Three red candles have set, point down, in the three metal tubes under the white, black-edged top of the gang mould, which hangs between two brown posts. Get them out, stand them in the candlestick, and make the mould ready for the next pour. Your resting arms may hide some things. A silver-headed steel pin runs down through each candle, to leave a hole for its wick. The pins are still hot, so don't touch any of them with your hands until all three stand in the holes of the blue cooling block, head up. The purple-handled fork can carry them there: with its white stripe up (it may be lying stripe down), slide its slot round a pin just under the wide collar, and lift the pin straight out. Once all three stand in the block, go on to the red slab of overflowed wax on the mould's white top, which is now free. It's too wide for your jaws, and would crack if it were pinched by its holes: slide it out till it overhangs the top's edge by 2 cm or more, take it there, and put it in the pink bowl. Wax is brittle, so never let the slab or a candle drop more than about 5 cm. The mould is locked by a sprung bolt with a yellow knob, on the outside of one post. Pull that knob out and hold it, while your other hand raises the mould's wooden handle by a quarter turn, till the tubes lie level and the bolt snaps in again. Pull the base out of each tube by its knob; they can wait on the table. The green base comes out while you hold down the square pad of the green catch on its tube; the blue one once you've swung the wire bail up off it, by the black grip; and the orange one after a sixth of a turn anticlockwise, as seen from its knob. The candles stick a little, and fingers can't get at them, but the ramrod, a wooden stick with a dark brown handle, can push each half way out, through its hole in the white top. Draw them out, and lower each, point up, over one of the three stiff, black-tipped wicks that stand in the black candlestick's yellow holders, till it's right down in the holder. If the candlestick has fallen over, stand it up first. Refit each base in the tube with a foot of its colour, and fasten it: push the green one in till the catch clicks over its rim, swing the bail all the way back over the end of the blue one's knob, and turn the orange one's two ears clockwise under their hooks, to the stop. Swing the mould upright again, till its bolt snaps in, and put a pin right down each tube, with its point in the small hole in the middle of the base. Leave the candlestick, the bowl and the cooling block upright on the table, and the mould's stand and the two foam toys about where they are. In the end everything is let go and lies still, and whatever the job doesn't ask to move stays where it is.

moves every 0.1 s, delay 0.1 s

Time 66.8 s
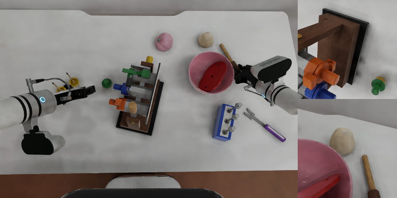C574 R582693331477571567591492541018e589603233 L460662300545577545413548505027e395594217

R499500500500500500483 L501482495465477479500
R499500500500499500483 L507489502464478479500
L512494506464478479500
R500489501 L518498511465478480500
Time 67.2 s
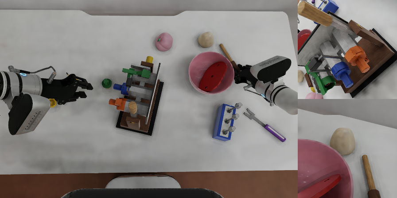C574 R581693331476571567591491541017e589603233 L462655297561577519443559443027e395588232

R501479501 L522502513466478480500
R509469508 L519503512475484485500
R514465513 L515503508483490490500
R510466511501496497490 L510501504491496495500
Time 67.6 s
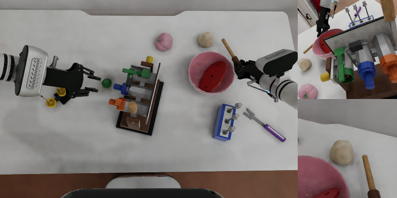C574 R581686332476571566591494540017e594601231 L467655301574567508473540412027e403589244

R502472504500493498490 L505500501497499498500
R489471485498486499490 L502499500
R479465472496479499490
R472464461495475499490
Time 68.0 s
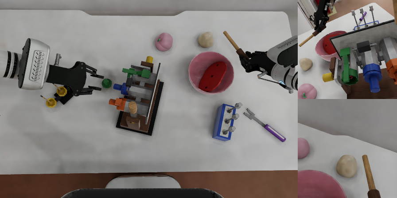C574 R580673333470571563587493550017e602594230 L469656303576565506478534408027e406589247

R469465456496474499490 L502499499
R466468452497473500490
R466470452498474502490
R464475452499476503490
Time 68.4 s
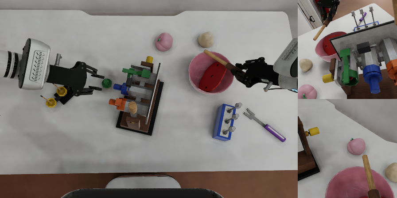C574 R564658313447574541559497581017e610585226 L470656302576564506478534409027e406589247

R461481451500477504490
R459492449500481503490
R458499449499484503490
R460510452499489502490
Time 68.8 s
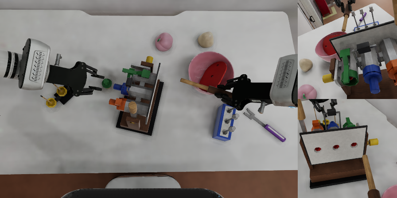C574 R548651293434572523532500595017e612584222 L470656302576564506478534408027e406589247

R463517458500493501490
R473517469500496501490
R482513480
R492507492
